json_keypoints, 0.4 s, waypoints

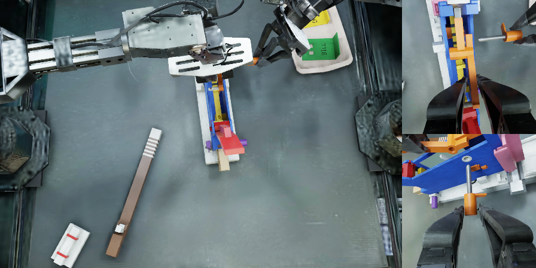R 151 -129 128, -39 70 -60, 86 4 -52, 15. L 96 -37 173, 14 -20 -97, 4 -98 21, 8. Camera -199 8 874, 24 0 -97, -4 -100 -1
{"right": {"points": [197.9, -212.4, 199.9, 135.6, -129.6, 136.8, 165.8, -128.3, 118.6]}, "left": {"points": [79.2, -12.5, 289.3, 97.1, -50.6, 176.1, 95.9, -23.1, 170.1]}}

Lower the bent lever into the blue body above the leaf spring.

{"right": {"points": [197.8, -212.3, 200.0, 142.0, -129.3, 132.9, 159.1, -128.6, 122.5]}, "left": {"points": [78.1, -11.7, 286.1, 95.9, -45.6, 171.9, 94.9, -26.1, 167.7]}}
